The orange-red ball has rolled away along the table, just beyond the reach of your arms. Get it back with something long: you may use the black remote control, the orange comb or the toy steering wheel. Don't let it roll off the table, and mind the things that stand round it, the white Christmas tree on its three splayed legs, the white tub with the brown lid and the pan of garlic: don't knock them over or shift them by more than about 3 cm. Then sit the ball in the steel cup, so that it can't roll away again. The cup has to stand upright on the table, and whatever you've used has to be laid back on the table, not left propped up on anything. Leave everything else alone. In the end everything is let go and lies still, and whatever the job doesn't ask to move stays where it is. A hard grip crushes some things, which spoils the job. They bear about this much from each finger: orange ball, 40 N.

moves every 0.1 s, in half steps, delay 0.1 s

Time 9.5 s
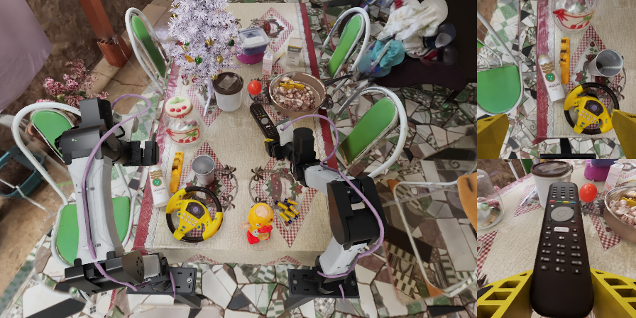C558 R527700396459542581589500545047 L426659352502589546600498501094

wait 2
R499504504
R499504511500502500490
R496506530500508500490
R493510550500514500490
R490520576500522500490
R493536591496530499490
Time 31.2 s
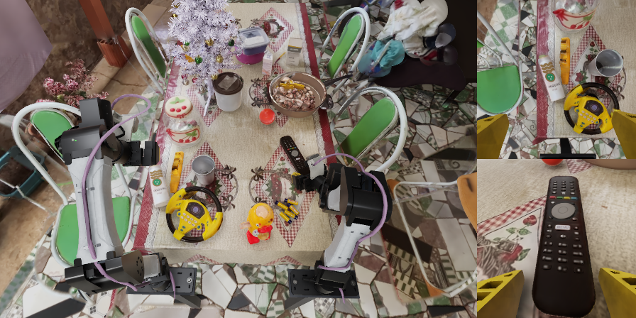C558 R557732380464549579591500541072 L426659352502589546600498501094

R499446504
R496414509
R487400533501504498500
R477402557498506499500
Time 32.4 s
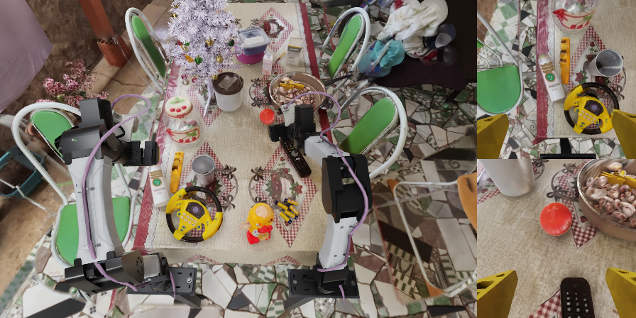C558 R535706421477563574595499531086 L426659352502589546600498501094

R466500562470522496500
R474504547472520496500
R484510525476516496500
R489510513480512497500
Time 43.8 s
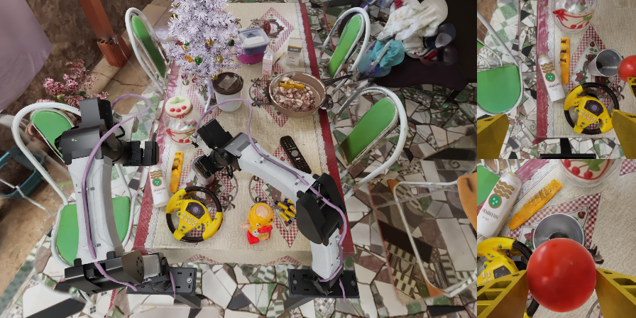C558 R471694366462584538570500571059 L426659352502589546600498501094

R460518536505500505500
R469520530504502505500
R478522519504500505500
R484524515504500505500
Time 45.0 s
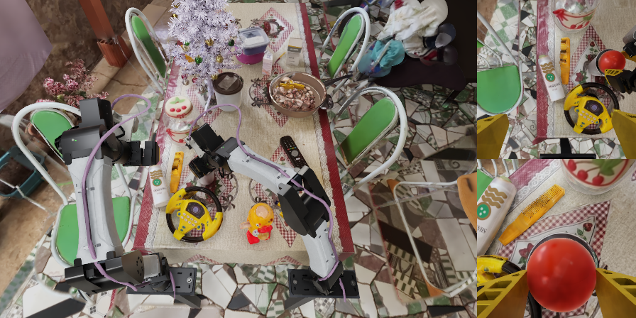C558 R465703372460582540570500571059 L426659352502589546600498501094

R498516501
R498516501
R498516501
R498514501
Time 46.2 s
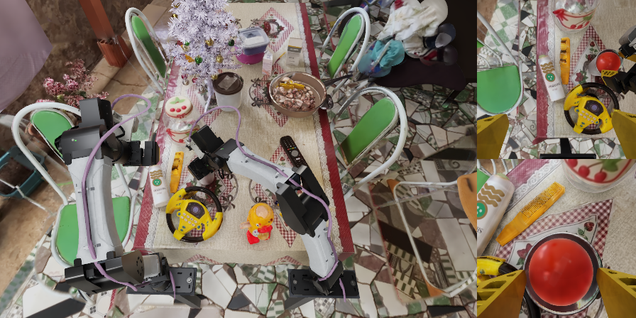C558 R464706372460583540570500571079 L426659352502589546600498501094

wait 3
R502490499
R502482499
R503462497
R505440495
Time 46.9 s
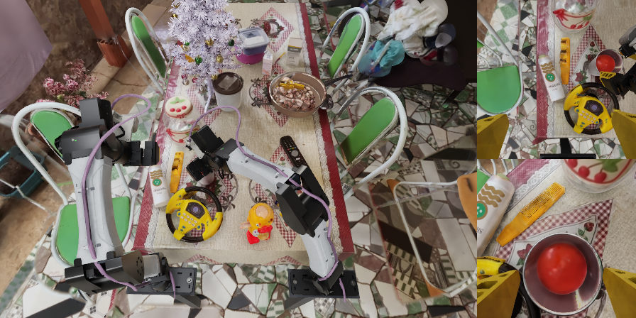C558 R465706372461583539570500571079 L426659352502589546600498501094

R515416485
R528402473
R544398456
R554390447
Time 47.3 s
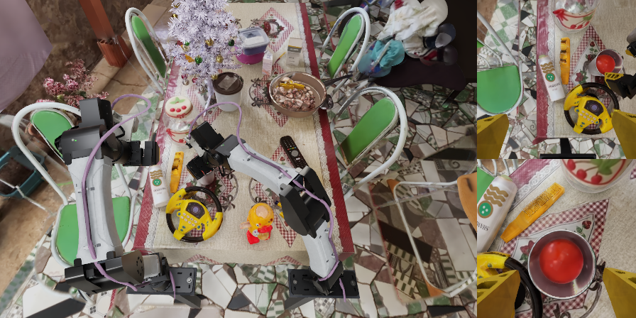C558 R467698370461584539570500571079 L426659352502589546600498501094

R552404448
R548430451
R537458462
R531476470
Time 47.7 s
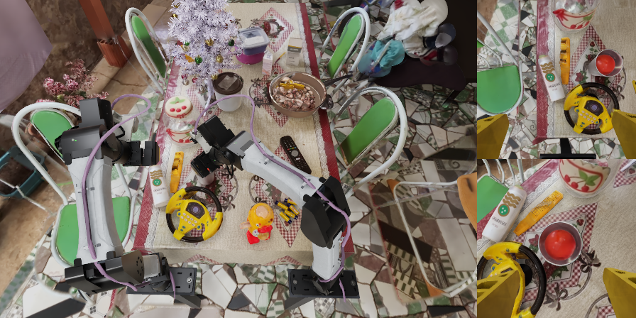C558 R472686364459582541570500571079 L426659352502589546600498501094

R523482479
R518482484
R513478488
R511474488
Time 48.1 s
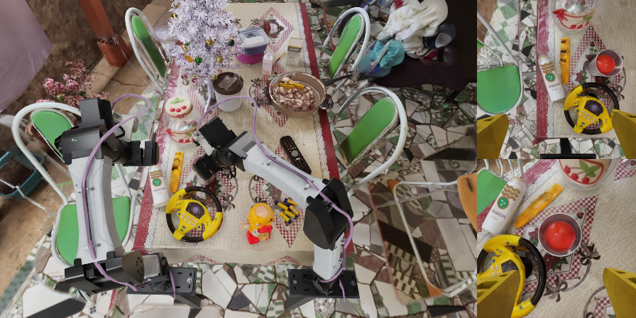C558 R474687363461583539570500571079 L426659352502589546600498501094

R512474490
R512474490
R510476491
R507484494
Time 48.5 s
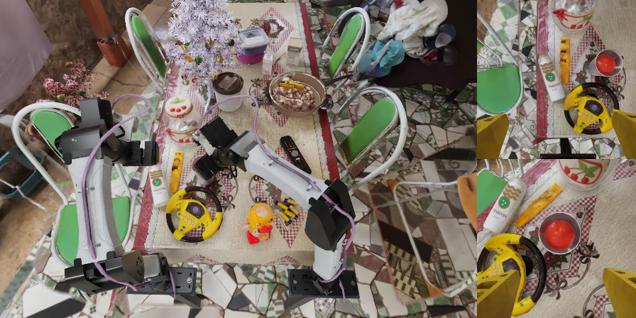C558 R475684362460582540570500571079 L426659352502589546600498501094

R503498497
R500506500
R498508501
R499506502
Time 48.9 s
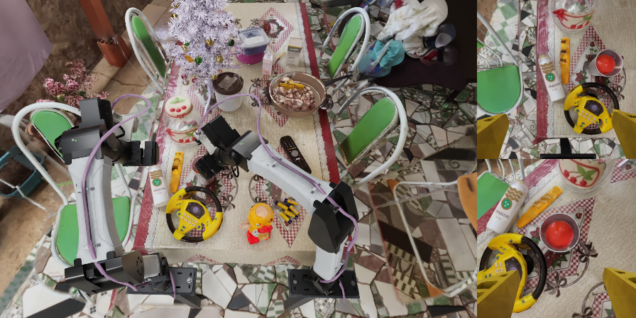C558 R475682361460582540570500571079 L426659352502589546600498501094

R499506502
R499506502
R499506502
R499506502
R499506502
R499506502
R499506502
R499506502
R499504502
R499506502
R499504502
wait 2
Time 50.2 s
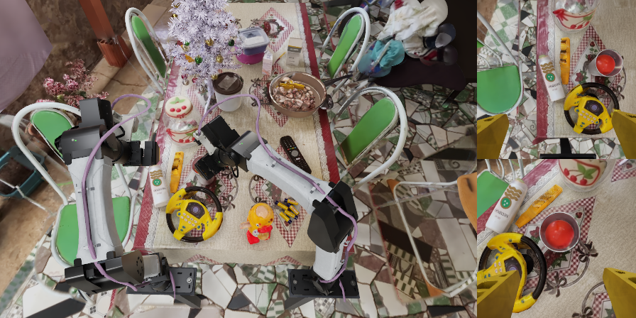C558 R475683361460583540570499571079 L426659352502589546600498501094

hold
hold
hold
hold
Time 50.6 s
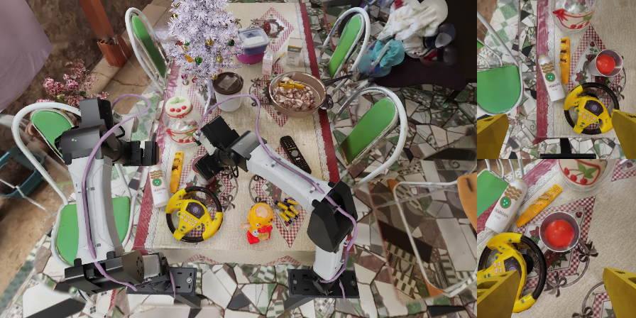C558 R475683361460583540570499571079 L426659352502589546600498501094

done
